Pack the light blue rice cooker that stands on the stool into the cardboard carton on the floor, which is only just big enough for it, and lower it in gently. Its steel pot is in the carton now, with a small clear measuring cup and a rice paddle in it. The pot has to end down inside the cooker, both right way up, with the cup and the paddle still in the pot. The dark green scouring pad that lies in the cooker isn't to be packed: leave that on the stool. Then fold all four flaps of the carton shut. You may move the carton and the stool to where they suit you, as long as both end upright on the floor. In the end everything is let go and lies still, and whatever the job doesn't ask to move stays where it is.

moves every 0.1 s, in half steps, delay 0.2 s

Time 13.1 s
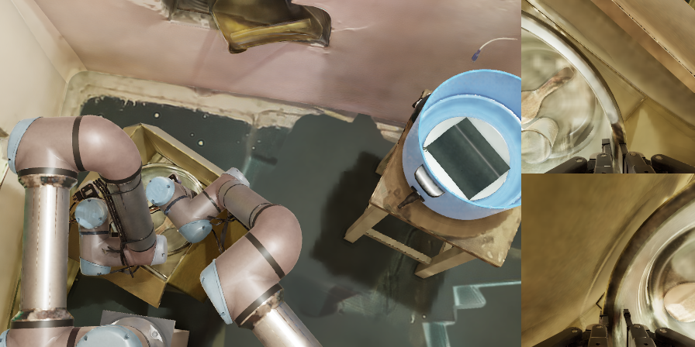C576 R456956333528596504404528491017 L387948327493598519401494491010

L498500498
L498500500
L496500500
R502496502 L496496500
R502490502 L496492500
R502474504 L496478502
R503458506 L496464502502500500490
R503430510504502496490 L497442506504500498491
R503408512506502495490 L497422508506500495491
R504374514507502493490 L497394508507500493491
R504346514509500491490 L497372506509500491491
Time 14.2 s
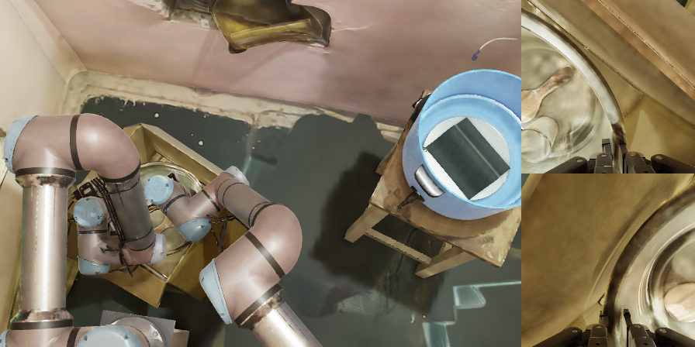C576 R456950333529596504405529491017 L387943328493598520401495491009

R503318512511500489490 L496346504509500491491
R505296509511500489490 L496328502509500489491
R505280506511500489490 L498310500509500489491
R504268504509500489490 L498300498509500489491
R504264504509500491490 L500292498507500491491
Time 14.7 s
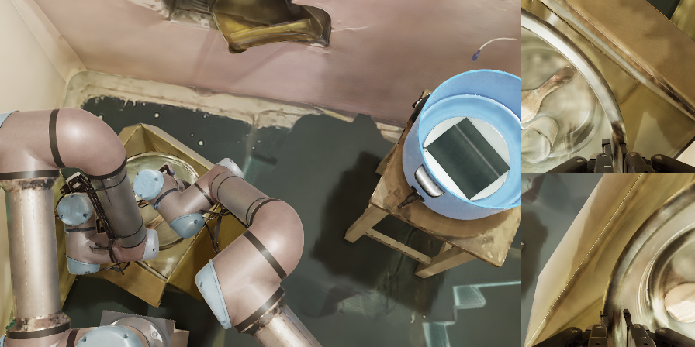C576 R456925335533594509406534493017 L387921329498597524400500491009

R506262501507500491490 L500286498507500493491
R519280506505504493490 L513298509506504495491
R533298508504506496490 L527312521504506496491
R567338521502514496490 L560350550502514498491
R596374532502522498490 L589384579502522498491
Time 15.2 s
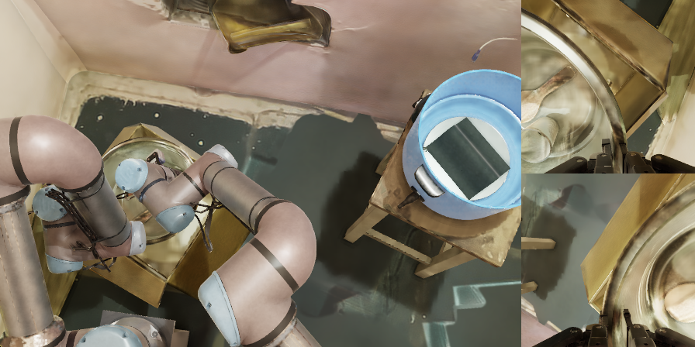C576 R458888336537592512408538495017 L388887331502596528400505492009

R630418544502530498490 L625424611500530500491
R655450553502538498490 L654456638500538500491
R672474559502542500490 L674478656500542500491
R682488562500546500490 L687492666500544500491
R684494564500546500490 L696498671500546500491
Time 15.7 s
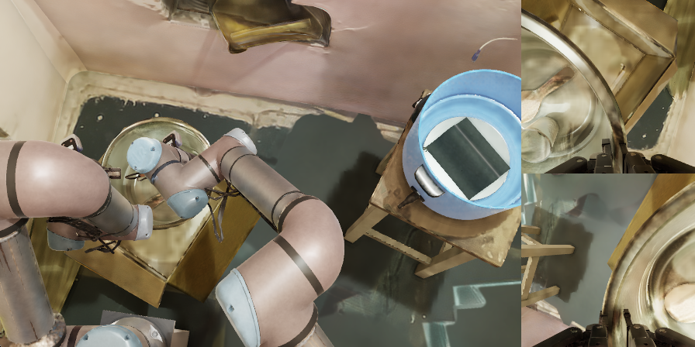C576 R474877341539592507408539507017 L404876345507596527400505506009

R684498566500548500490 L702502673500546500491
R684500566500548500490 L706506672498546500491
R682500566500548500490 L708506672498546500491
R676502567500546500490 L710508670500546500491
R674504567500546498490 L710510666500546500491
